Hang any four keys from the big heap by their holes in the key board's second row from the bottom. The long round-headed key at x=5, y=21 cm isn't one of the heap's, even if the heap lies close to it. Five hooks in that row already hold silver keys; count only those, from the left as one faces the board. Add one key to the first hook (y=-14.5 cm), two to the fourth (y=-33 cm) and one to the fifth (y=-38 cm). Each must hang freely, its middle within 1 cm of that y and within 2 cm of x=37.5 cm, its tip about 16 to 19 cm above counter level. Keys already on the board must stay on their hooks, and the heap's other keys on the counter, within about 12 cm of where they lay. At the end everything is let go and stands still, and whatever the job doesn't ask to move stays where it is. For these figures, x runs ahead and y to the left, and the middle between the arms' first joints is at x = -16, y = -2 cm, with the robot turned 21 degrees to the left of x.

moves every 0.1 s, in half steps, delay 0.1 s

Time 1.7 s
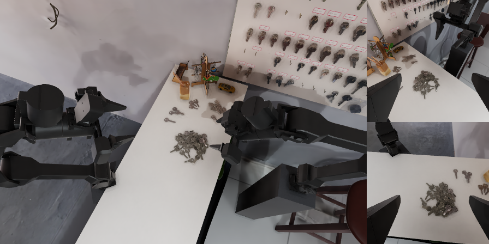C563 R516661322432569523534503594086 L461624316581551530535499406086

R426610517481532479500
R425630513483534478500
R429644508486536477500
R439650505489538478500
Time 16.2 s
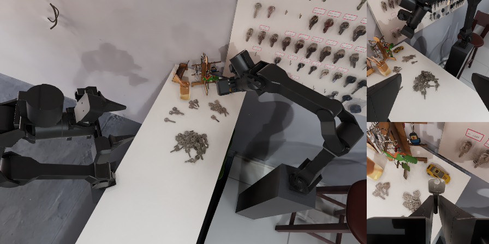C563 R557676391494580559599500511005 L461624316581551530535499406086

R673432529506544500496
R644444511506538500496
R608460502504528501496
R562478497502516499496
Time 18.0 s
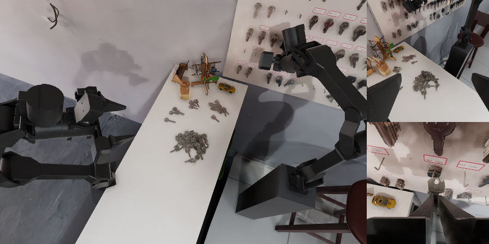C563 R589665397512577562598501480005 L461624316581551530535499406086

R496506508
R497504509501502502496
R497504505
R499504504
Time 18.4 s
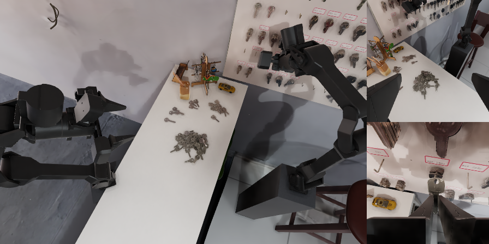C563 R589666398512577562598502479005 L461624316581551530535499406086

R499506503
R499510504
R497510505
R497508505
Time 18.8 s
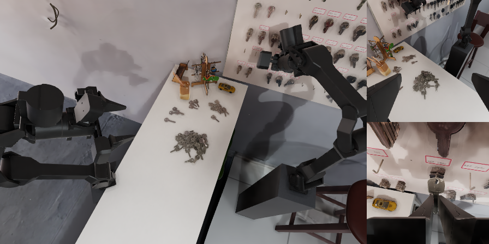C563 R589668399512577562598502479005 L461624316581551530535499406086

R499508504
R501504502
hold
hold
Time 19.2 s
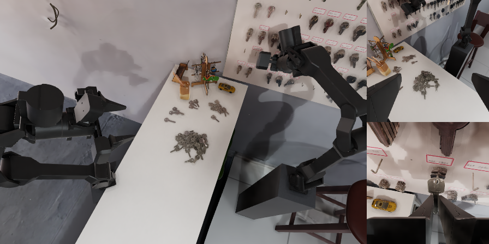C563 R589668400512577562598502479005 L461624316581551530535499406086

hold
R500504500508496498496
R500506500517490493496
R502508499520490491496
R502506499521492493496
R502506499520494496496
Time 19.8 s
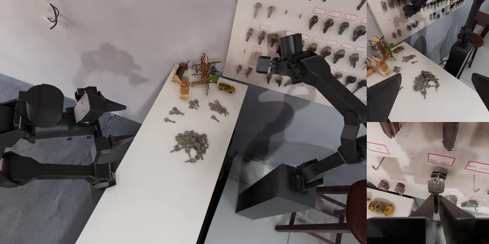C563 R589670399511569572599500485005 L461624316581551530535499406086

R501510502520494496496
R501506502514496498496
R502506499516496499496
R500504500523494499496
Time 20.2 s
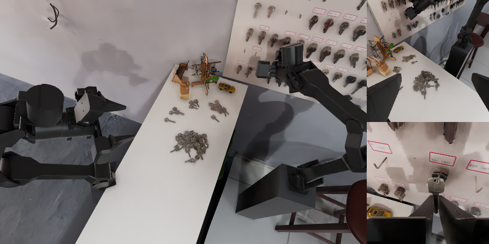C563 R589671399509560580599500488005 L461624316581551530535499406086

R501508502527494498496
R501506504529494497496
R503506501529494497496
R503506501527496498496
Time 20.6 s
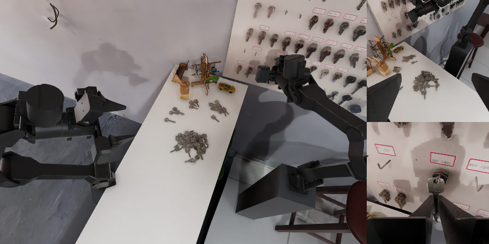C563 R589672400506542590600500493005 L461624316581551530535499406086

R501506504527498498496
R500504506529498497496
R499504503520500498496
R501504502520500498496
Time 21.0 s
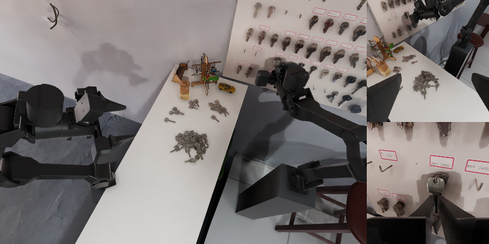C563 R589673401505525597600499495005 L461624316581551530535499406086

R501504504525500500496
R501506504523500499496
R502504506520500498496
R502504506520500498496
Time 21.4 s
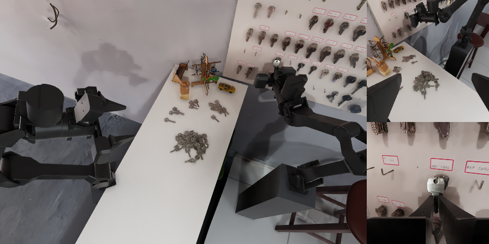C563 R590674402506511599600499494005 L461624316581551530535499406086

R502504506516500499496
R502502506518500498496
R500504506521500500496
R501502504518500498496
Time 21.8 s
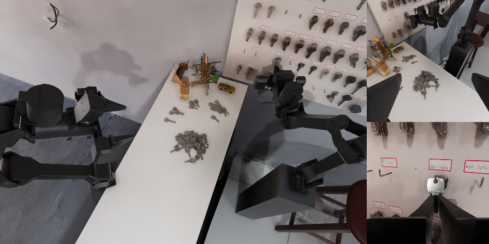C563 R590674403506496600600500494005 L461624316581551530535499406086

R501502502508500500496
hold
hold
hold
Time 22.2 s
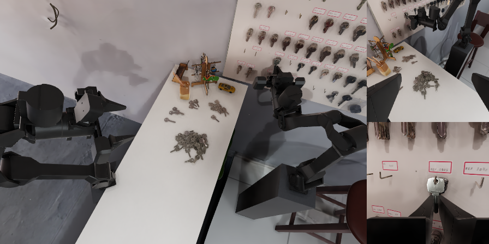C563 R590675403506493600600499494005 L461624316581551530535499406086

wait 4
R500502500500500500514
R500502500500500500511
R500500500500500500510
hold
hold
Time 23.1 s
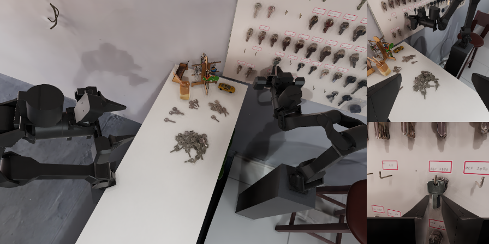C563 R590675404506493600600499494014 L461624316581551530535499406086

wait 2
R499496496
R497496490
R494496489
R496498493
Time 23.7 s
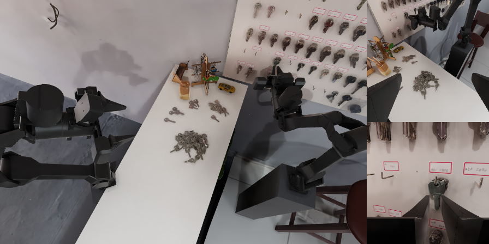C563 R590674402506493600600499494014 L461624316581551530535499406086

R495488485500498500500
R489478472500496500500
R491484480
R496496493
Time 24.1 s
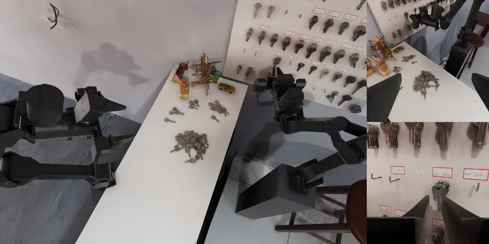C563 R587671398503493600600499497014 L461624316581551530535499406086

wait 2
R498502501
R487506504496496501500
R471514509490492503500
R454520513487488504500
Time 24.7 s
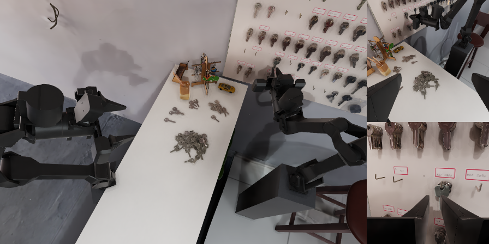C563 R585672399502495600600500498014 L461624316581551530535499406086

R439528513483486507500
R426532511480484509500
R413538509475482508500
R405542505473482506500
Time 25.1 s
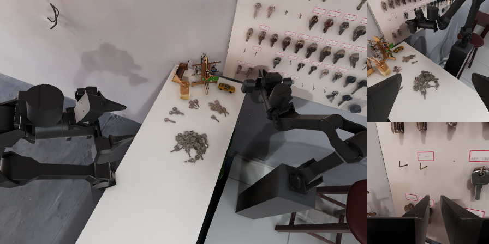C563 R571679401491509599599506509014 L461624316581551530535499406086

R396548495470480505500
R388552485468480506500
R383552474466480504500
R381554462463480503500
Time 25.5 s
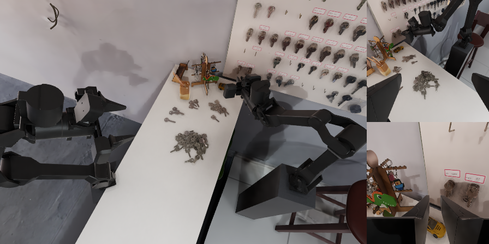C563 R549689398477530593597513520014 L461624316581551530535499406086

R381556449463482501500
R386558437461482497500
R391552425463484495500
R398552415464486492500
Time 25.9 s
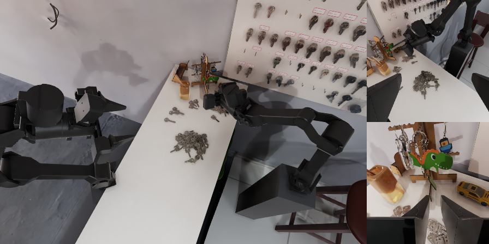C563 R526700386467553578594518528014 L461624316581551530535499406086

R407548405465488490500
R420546399467488487500
R431540394470490484500
R442536395474492483500
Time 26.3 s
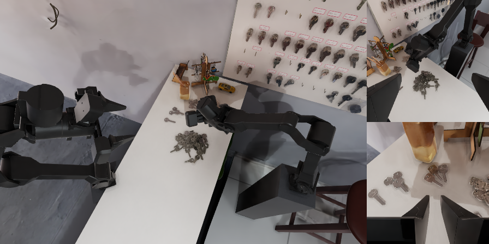C563 R509710366467572561594516531014 L461624316581551530535499406086

R452530394476494483500
R464526398479494481500
R474522403483496480500
R482518409486496481500
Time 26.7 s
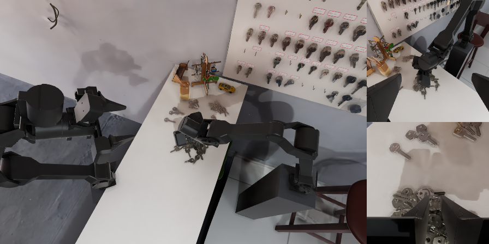C563 R501715345475584548594509533014 L461624316581551530535499406086

R489512419489498485500
R495510430491498486500
R498506440494498487500
R500504452494498489500
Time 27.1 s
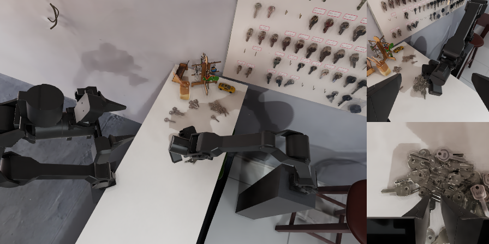C563 R500717330483589543594501534014 L461624316581551530535499406086

R499504465496500493500
R501502483498500494500
R500500492
hold
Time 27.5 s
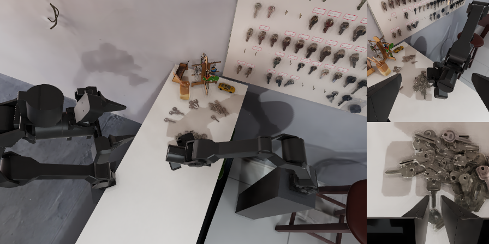C563 R500717326487590541594498534014 L461624316581551530535499406086

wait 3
R501502502
R499506503
R501510502
R501512502
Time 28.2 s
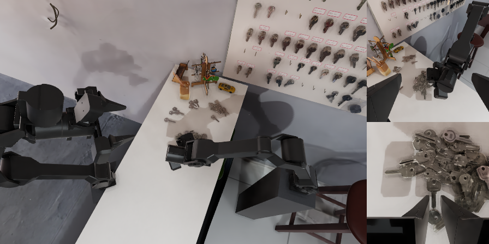C563 R500718326487590541594498534014 L461624316581551530535499406086

R501510502
R500510500
R501510502
R499510503
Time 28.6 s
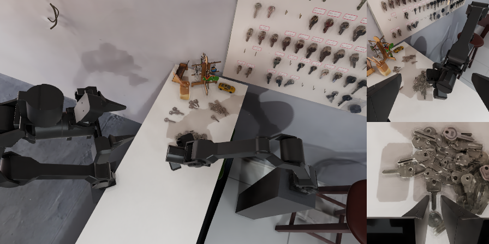C563 R500720326487590541594498534014 L461624316581551530535499406086

R501510502501500502500
R501508502
R500506500
R500504500
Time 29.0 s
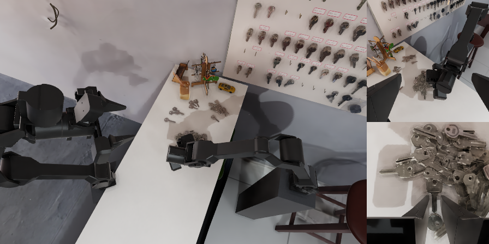C563 R499721327486590541594499534014 L461624316581551530535499406086

R502506499
R502506499
R500506500
R500506500
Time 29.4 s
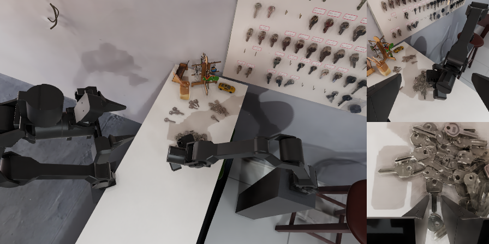C563 R500722327486590541594499534014 L461624316581551530535499406086

R500506500
R502508499
R500500500
R500500500
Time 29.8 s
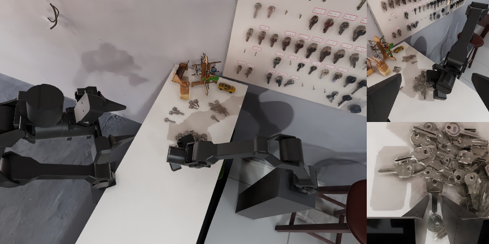C563 R499722327486590542594499534014 L461624316581551530535499406086

R500502500
R504500499
hold
R502502499500500500486
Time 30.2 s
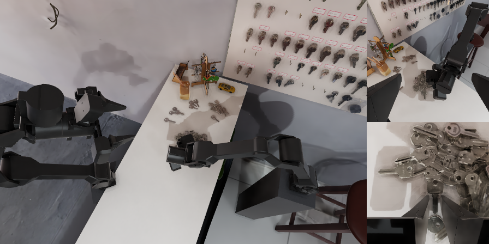C563 R500722327486590542594499534014 L461624316581551530535499406086

R502500499500500500486
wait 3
R500500500
R501498496
R503498495
R503498495
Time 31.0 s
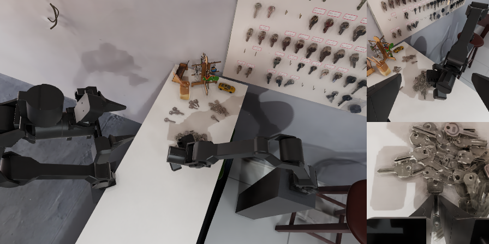C563 R500722326486590542594498534004 L461624316581551530535499406086

R501490496
R501484496
R499468498
R498452501
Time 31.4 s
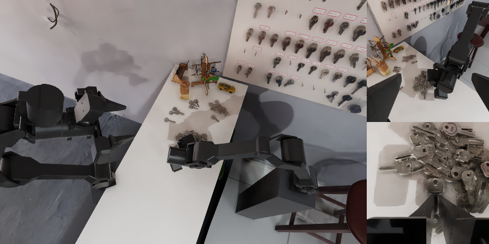C563 R500719325487590541594498535004 L461624316581551530535499406086

R498466501
R498486501
R502500499
hold
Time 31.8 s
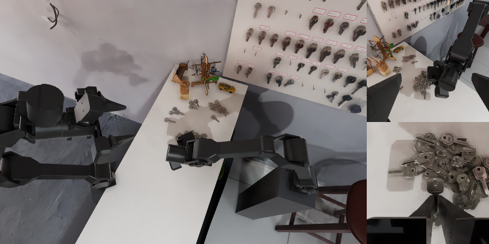C563 R500715325486590541594498534004 L461624316581551530535499406086

hold
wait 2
R502498506
R508490527501504502497
R521480552501508502497
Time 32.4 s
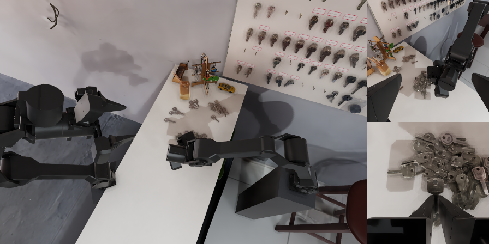C563 R501714327486590542594499533004 L461624316581551530535499406086

R535470577501514502497
R552460597503518503497
R571450614503520503497
R589446623503522503497
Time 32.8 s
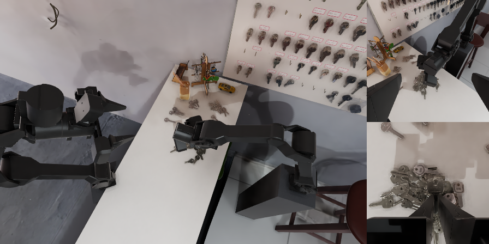C563 R510706346489589544598501522004 L461624316581551530535499406086

R607442628505526503497
R629440625507528502497
R648436617507530502497
R665436605507530502497
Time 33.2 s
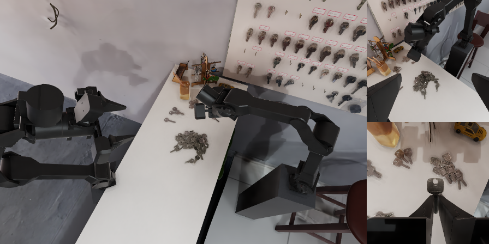C563 R535694371496587549600502503004 L461624316581551530535499406086

R677436589509530501497
R685440570510532499497
R687442548510532499497
R687444527510532497497
